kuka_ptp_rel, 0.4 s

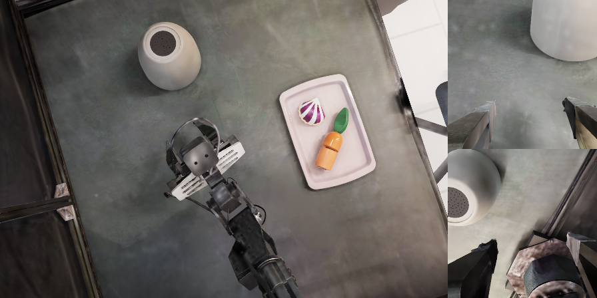R joints -51 -22 25 0 88 15, 187 -320 224, -2 -1 -100, 43 -90 0, 59. L joints 15 25 29 -9 -26 7, 158 -56 52, 28 -83 -48, -95 -32 0, 60. Camera 98 30 745, -1 -5 -100, -96 29 0

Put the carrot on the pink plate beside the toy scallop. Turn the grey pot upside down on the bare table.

R: PTP_REL {A1 0.19, A2 0.01, A3 -0.03, A4 -0.07, A5 0.03, A6 0.01}
R: GRIP(60.0)
L: PTP_REL {A1 -0.44, A2 -3.83, A3 3.77, A4 -0.65, A5 -2.16, A6 0.63}
L: GRIP(59.9)
